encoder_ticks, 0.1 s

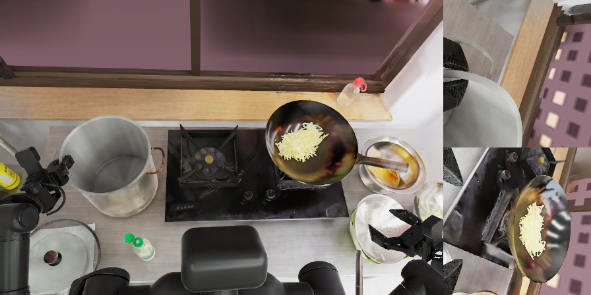R joints 18 -21 -67 -110 6 27 96, 269 -551 332, 71 39 -58, 49 -87 1, 95. L joints 12 49 29 -109 81 52 25, 495 508 295, 77 9 -63, 27 -94 19, 12. Camera 0 37 1347, 46 -7 -89, -3 -100 7
2254,1807,1291,797,2119,2359,3146,95,2184,2610,2382,813,2968,2641,2330,12

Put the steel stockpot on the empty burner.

2254,1807,1291,797,2119,2359,3146,95,2194,2604,2390,800,2972,2643,2336,0
